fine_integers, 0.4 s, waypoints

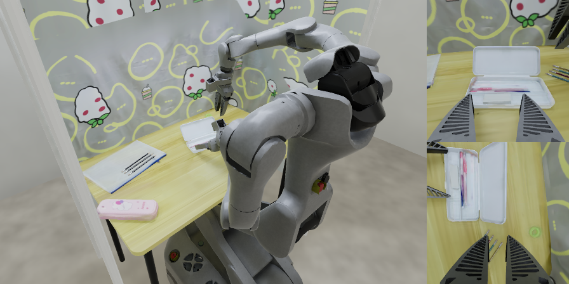R 652 -255 114, 19 -3 -98, 97 -15 19, 37. L 552 -85 33, 82 -12 -56, -15 -99 -1, 101. Camera -276 568 765, 63 -53 -56, -64 -77 0
65169,-25523,11410,22735,19455,1838,3652,55225,-8502,3334,27158,-2058,14328,10116

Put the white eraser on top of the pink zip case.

65170,-25523,11410,22736,19456,1829,3714,56777,-8827,2329,27205,-1701,14472,8722
